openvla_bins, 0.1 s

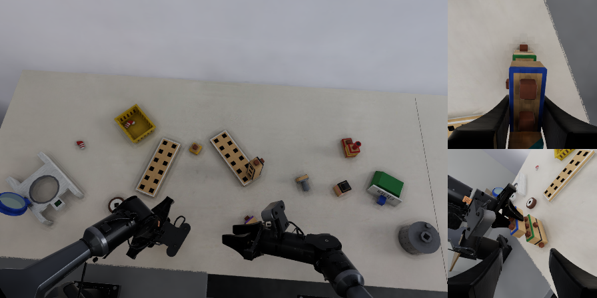R 23 208 770, -90 -6 43, 43 -14 89, 55. L -176 218 836, -1 39 92, -53 78 -33, 31. Camera 966, 0 -39 -92

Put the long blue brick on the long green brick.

128 128 128 128 128 128 143 129 128 129 128 128 128 0
